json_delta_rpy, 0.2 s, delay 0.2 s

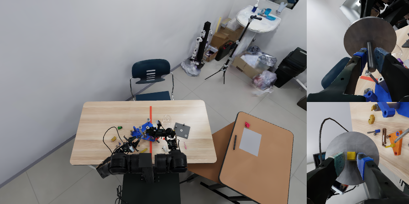R 273 36 204, 19 90 -38, -9 -37 -92, 16. L 244 78 191, 55 -78 29, -50 -59 -64, 10. Camera -172 -30 1359, 53 0 -85, -1 -100 -1

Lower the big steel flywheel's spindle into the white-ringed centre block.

{"right": {"position": {"x": -0.1, "y": 0.6, "z": 0.3}, "rotation": {"roll": 0.1, "pitch": -0.4, "yaw": 0.1}, "grip": 0.00}, "left": {"position": {"x": 2.9, "y": 1.5, "z": 0.0}, "rotation": {"roll": 0.2, "pitch": -0.4, "yaw": 0.2}, "grip": 0.25}}
